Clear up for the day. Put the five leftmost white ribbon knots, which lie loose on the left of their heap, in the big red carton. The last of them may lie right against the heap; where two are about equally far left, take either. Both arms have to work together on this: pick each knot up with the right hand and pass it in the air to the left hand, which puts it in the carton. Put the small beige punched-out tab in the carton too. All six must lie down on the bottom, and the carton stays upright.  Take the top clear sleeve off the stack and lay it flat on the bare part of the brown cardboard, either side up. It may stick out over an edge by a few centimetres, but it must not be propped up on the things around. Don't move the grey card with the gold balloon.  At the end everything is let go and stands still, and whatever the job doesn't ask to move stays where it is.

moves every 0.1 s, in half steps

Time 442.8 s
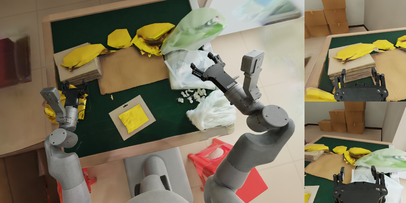C579 R546611310447524581584501554071e569641191 L412646301488527596599501512071e435642162

R500510506502502488460 L507502498492514504460
R500520513502504475460 L514504496486528510460
R497524514501502471468 L510500495485532514460
R496524513501502471487 L512502496483532513479
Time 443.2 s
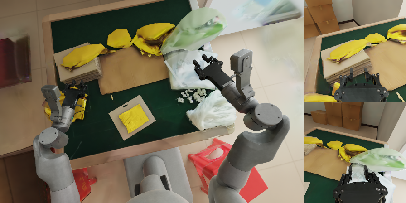C579 R546615312454531583584487552029e573640192 L415647300504535593599507493025e425639162

R497526516501504471500 L512504496482532511490
R497526516501502471500 L512502496484532511500
R497524514504502470500 L510502495483530513500
R497526514504504470500 L512504496483530513500
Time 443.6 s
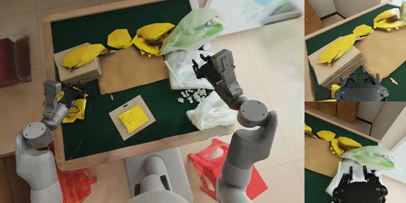C579 R546619315464538585581468549027e578638193 L419648299522548585594512469019e412632166

R496528513501502471500 L511502497483532513500
R496526513501502471500 L509504497483532513500
R499524516501504471500 L508502496483532513500
R497524516501504471500 L508502496484532511500
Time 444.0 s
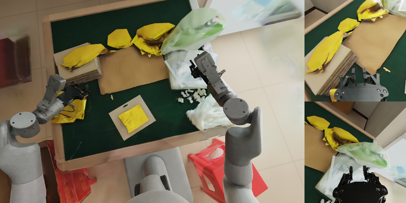C579 R546625318475544586574451546027e583637195 L422649298537560571583514446019e402623173

R497524516501502471500 L507502498485532512500
R495524515501502471500 L507504498485532514500
R497524516503504472500 L509504497483530513500
R497524516503502472500 L509502499483530513500
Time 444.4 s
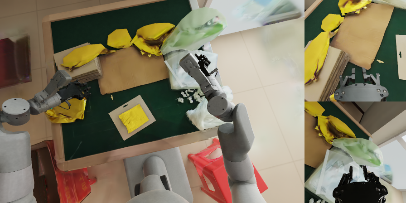C579 R546630321487547587563436544027e586635199 L425651296546571553567513426019e397614183

R497526514501502471500 L509502499484532511500
R498524512502504469500e499496521 L511502499484532511500
R496522511502504469500e492500518 L511502499484532511500e493442559
R491526508501502473500 L511502497484532511500e497438560
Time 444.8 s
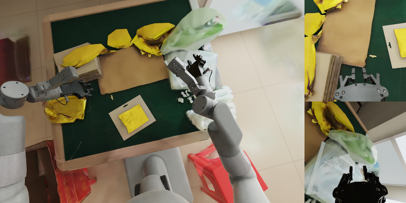C579 R546635324500547588549423541027e587633203 L427652295550580533546507412019e396605195

R493526508503502473500 L505502497485532514500
R497526508503502472500 L511504497485532514500
R498528506491502476500 L513504498489532513500
R498530506481504481500e491490547 L507504498495534515500
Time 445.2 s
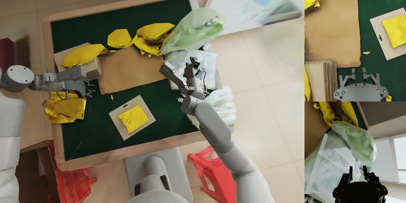C579 R546641325510550586535417543027e588631209 L430653294549586514524502403019e398594206

R499524508478504482500e483492551 L508506496501534515500
R492532504476504484500 L510508495506534515500
R497528503478504482500 L513510494506536513500
R499526504478504482500e484484549 L513510494506536513500
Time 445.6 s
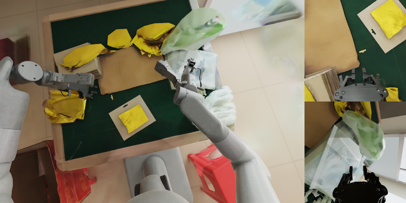C579 R545648325520562576527422556027e587628220 L433655293543590505498507400019e400587211

R499522502482504485500e472496533 L512508496506534513500
R492524497482504490500 L512510496506536513500
R496512499492502493500 L512510496506536515500e516472522
Re474518489 L513510494506536515500e516470520
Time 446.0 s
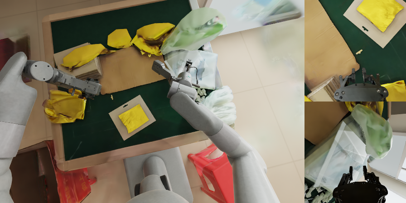C579 R545651324526566570522425563027e583627225 L435657291535594500472510405019e403583215

Re468528477 L512508496506536513500
R499508496 L514510496506536513500
R501504498 L514512496506536513500
Re472520482 L515512494506536513500e516472516
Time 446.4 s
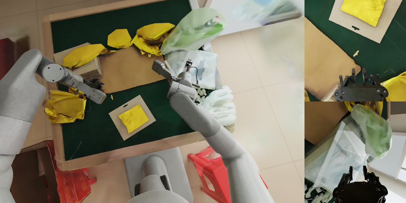C579 R545651325526566570522425562027e580630222 L438660290526596496447511416019e406580218

Re459526476 L515512494506536513500e516466516
R499508496 L509510497506536515500
R504502499 L512510496506536513500
R504498501e459522476 L515510494507536511500
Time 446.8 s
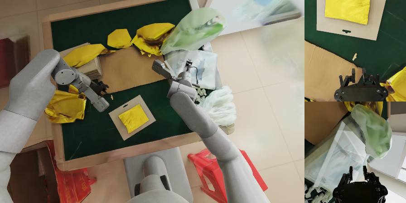C579 R545651324525567570523426563027e576632220 L440662290517598495429509430019e409576220

Re448526472 L515510494506536513500e515472511
R497508495 L516512497506536513500e518468515
R504502499 L509508497506534513500
R504498501e460516480 L508510496505528510500
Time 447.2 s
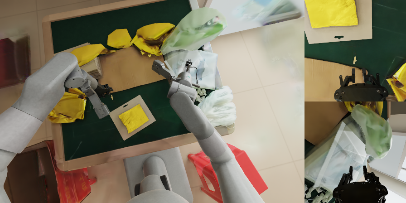C579 R544652324525567570523426563027e571635217 L442664289508600497413505450019e411572223

Re453518476 L509508497504522508500
R497506497 L510506495504524508500
L509506497506526508500e511482506
L511508497504524508500e512482508
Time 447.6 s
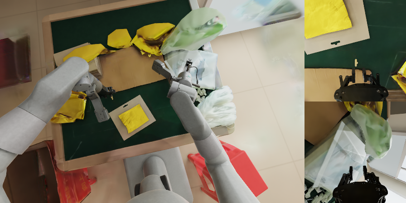C579 R545651324526567570523425563027e567637215 L445666288502600500405501468019e413570224

Re471508486 L503504497502514507500
Re475508487
hold
hold
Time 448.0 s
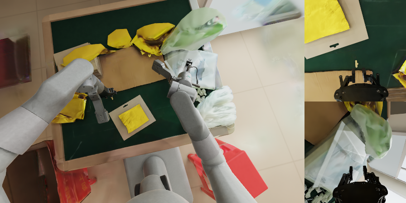C579 R545651324526567570523425563027e564638213 L445667288500600500404500472019e414569224

hold
L501504503
L504510506
L505512504
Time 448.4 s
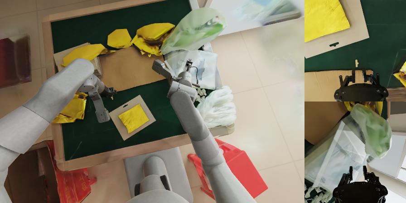C579 R545651324526567570523425563027e564638213 L445667289500600500404500472019e414570224

L504514501
L502514501
L503514499
L503514499
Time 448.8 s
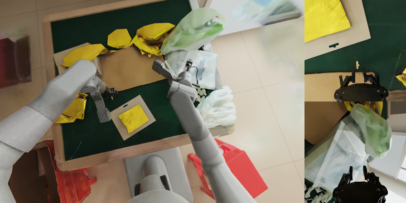C579 R545651324526567570523425563027e563638213 L446669289500600500404500472019e415571225

L501516498
L501514498
L501514498
L502516501
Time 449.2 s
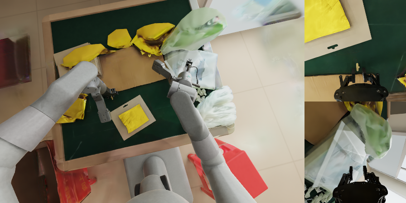C579 R545651324526567570523425563027e563638213 L446672289500600500404500472019e416573225

L503514499
L503512499
L500512500
L501512498
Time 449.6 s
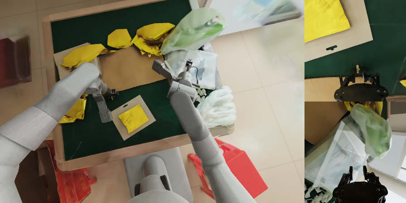C579 R545651324526567570523425563027e563638213 L446674289500600500404500472019e416574225

L501512498
L502512501
L503512499
L503512499
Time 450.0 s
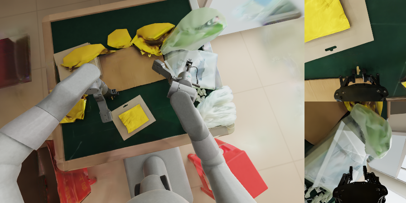C579 R545651324526567570523425563027e563638213 L446676289500600500404500472019e417575226

L500500500
L500500500
hold
hold
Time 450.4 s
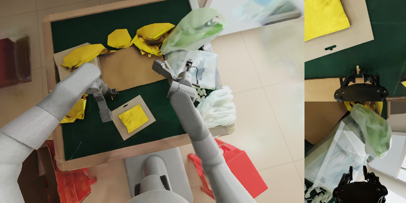C579 R545651324526567570523425563027e563638213 L445676289499600501404500472018e417575226

L503504499
L503506499
L501506498500500500489
L501504496500500500489
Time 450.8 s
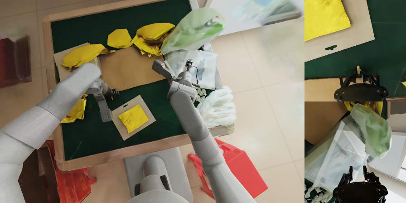C579 R545651324526567570523425563027e563638213 L446676289500600501404500472011e417575226

L499504496500500500494
hold
hold
hold
L498488499
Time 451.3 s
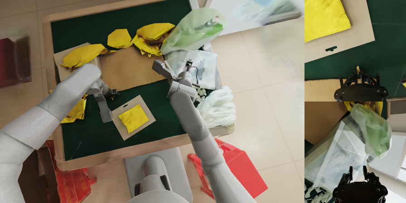C579 R545651324526567570523425563027e563638213 L446676289500600501404500472008e417575226

L498476499
L501452503
L503434503
L501454504
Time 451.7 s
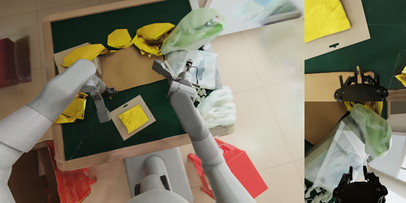C579 R545651324526567570523425563027e563638213 L446668289499600500404499472008e415571225

L501482504
hold
hold
R509520503 L495482484499486497500
R517538506497500501500 L490466467497474495500
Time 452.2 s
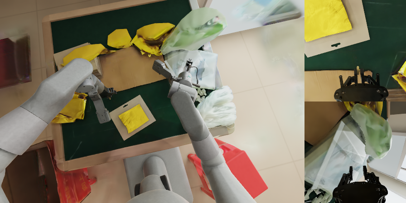C579 R546654325525567570523425563027e564638212 L445665286501600499406500465008e412568223

R518544504 L481456462498466493500
R515534505 L480454458498464493500
R509528499 L477458456497462495500e456456460
R507524492 L477460456496462492500e461454460
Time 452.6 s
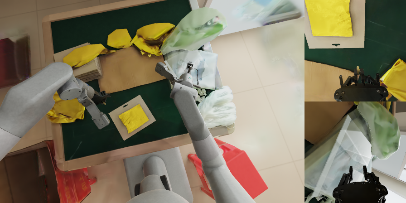C579 R548660325525567570523426563027e565639210 L441657278506600498419503442008e403562215

R515514475 L468468456497462495500
R527506458 L465472455497462495500
R533500450 L466478451496462494500
R532502447 L463482452496462492500
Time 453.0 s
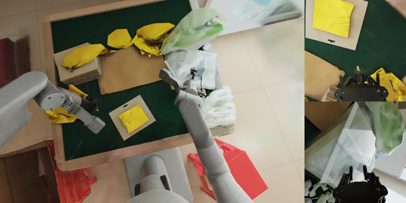C579 R553661318525567570523426563027e569640202 L435652268511599497438505422008e394557205

R530502447 L461490451496462492500e465478442
R530500447 L458494450496462494500e467478441
R506482449 L453496453497462495500
R482464454 L455498451498462493500
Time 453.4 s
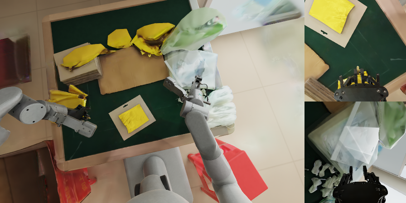C579 R556659308526567569523426563027e572640193 L426651258516599498462504408008e387555193

R468466451512508496500 L455500451496460492500
R468478445524516491500e439510423 L455500451496460492500
R461500432525518489500e425508401 L455502451496462494500
R463508427524520491500 L455502451496462492500
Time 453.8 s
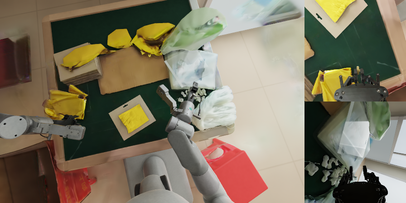C579 R551653297540552576524414546027e564641181 L417652248521598500489503401008e381558178

R462516430515512494500 L455500451496460492500
R463522435505504497500 L455500451496460492500
R472520451 L457500452498462493500
R477518463e484492465 L455502451498460493500e494538416
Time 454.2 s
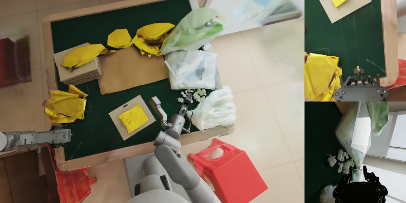C579 R545656286544547577523412541027e561639171 L407652238525597504517500401008e379562162

R487510481e482494477 L455502451496460494500
R494506492 L457502452496462492500
L456500454498462493500
L453502453498460493500
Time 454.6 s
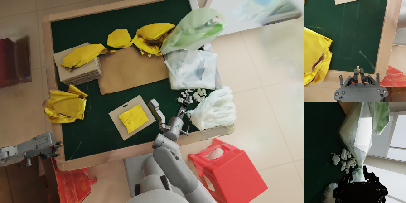C579 R544657284544547576523412541027e559639168 L399653229527596508540496409008e379569148

L454502453496460492500
L454500453496460494500
L452500455497460495500
L452500455498462493500
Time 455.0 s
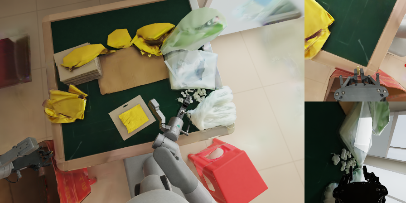C579 R544657284544547576523412541027e559639168 L389654218529595513566490426008e384576133

L452500455498460493500e523506449
L452500455497460495500e523496455
L451506446494460494500
L452504448496460494500
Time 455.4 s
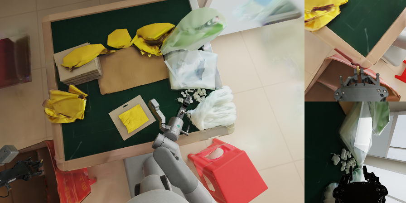C579 R544657284544547576523412541027e559639168 L380654209529594519583485447008e389577124

L451502450496460494500
L453502453496460492500e519484468
L453502453496460492500e517474474
L449506445493460496500
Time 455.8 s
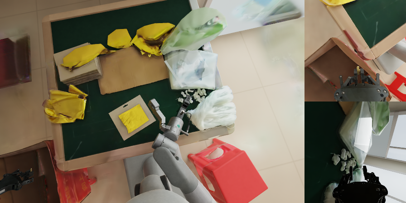C579 R544657284544547577523412541027e559639168 L370654199527593524594480472008e393575118

L452504448496462494500
L456502454497464495500
L470500471499476497500e508476490
L473498479499480497500e501470496
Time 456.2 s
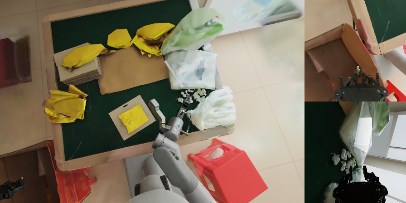C579 R544657284544547577523412541027e559639168 L364655192525592529597476492008e395574114

L475502473495482496500
L477502475497482497500
L481500481498486499500
L485500487500490500500
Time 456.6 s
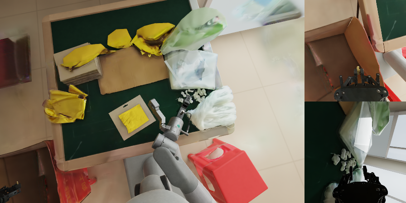C579 R544657284544547576523412541027e559639168 L359655187523593529597474504008e396572114

L489500490501490498500e500480500
L491500491501490498500e499476502
L488502485496492501500
L489500490498494499500
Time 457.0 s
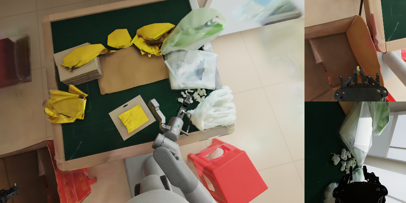C579 R544657284544547576523412541027e559639168 L357655185523593530596473510008e396569114

L489500490500492500500
L494500494
Le499490504
Le496490505
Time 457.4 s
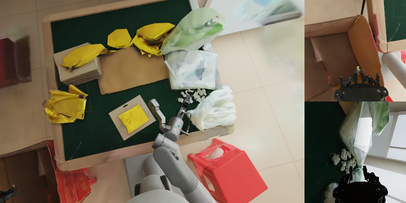C579 R544657284544547576523412541027e559639168 L356655184522593531596473513008e396568113

hold
hold
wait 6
R501496522496498501500
R502492545492496504500
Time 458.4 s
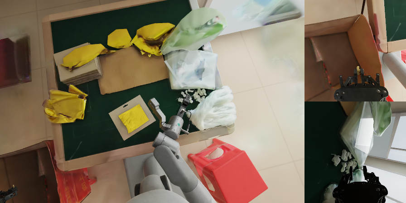C579 R544657287542550576523413544027e558639170 L356655184522593531596473513008e396568113

R506482563494494504500
R507480568494494504500
R508484570492494504500
R508488572492494504500e509508581
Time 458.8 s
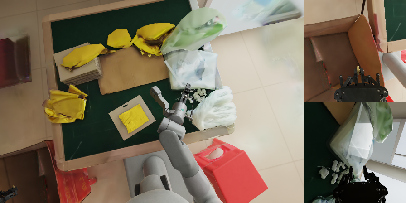C579 R545656299536557574524418551027e556641182 L356655184522593531596473513008e396568113

R508492572492494504500e517504582
R510494573493492502500
R508500570493492502500
R509504562495494503500
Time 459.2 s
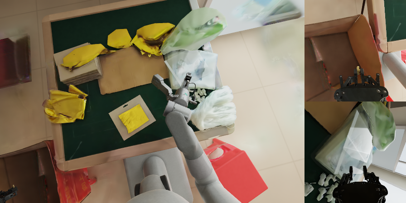C579 R545656312530562572523422558027e558642196 L356655184522593531596473513008e396568113

R506502544497498503500
R507502536497498501500e518494542
R506504534496496501500e522492541
R508502532
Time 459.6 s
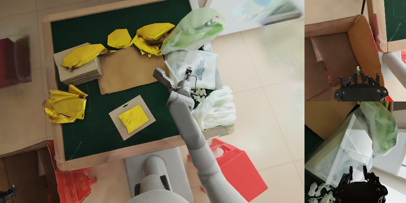C579 R546658318528565571523424560027e560641203 L356655184522593531596473513008e396568113

R504502527497498501500
R502502520
R505500516
R503502516500498500500e513494517
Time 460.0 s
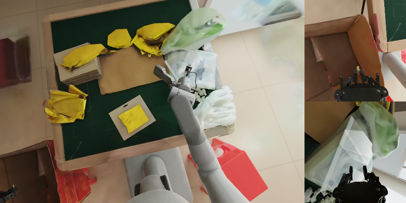C579 R546659322527566570523425562027e560640206 L356655184522593531596473513008e396568113

R503500516e516494520
R505498516499498497500
R503500516
R503500509
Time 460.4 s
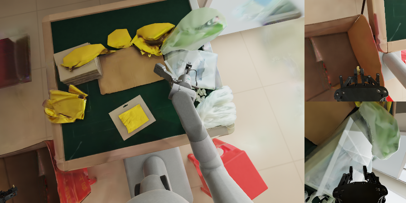C579 R547660325526567570522426563027e562639209 L356655184522593531596473513008e396568113

R503498505
R501496503
R501496503
R501498503
R501498503
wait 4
R502502501499500502500
R501504503
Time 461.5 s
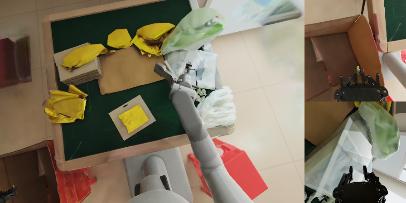C579 R547660325525567570523426563027e562639210 L356655184522593531596473513008e396568113

R502506501
R500508500
R498510499
R499512497
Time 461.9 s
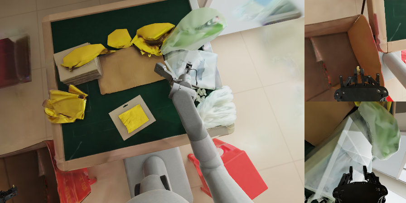C579 R547660326526567570522426563027e562639210 L356655184522593531596473513008e396568113

R499510497
R499510497e513498500
R499512497e515498501
R501510498
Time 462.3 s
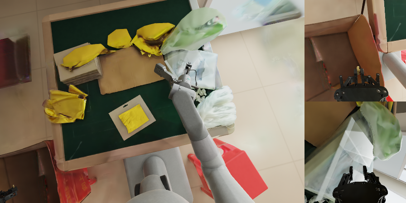C579 R547662326525567570523426563027e564639210 L356655184522593531596473513008e396568113

R499512497
R499514497
R499516496
R500500500500500500500
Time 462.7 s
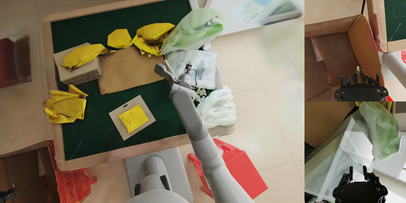C579 R547662326526566571522425562026e564639210 L356655184522593531596473513008e396568113

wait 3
R501506498
R501508498
R511506487
R523506474
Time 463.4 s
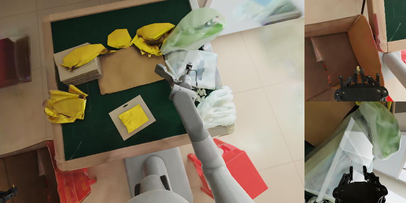C579 R548662325526566571523424562026e565639208 L356655184522593531596473513008e396568113

R533508463
R537508458
R537508458
R536506461
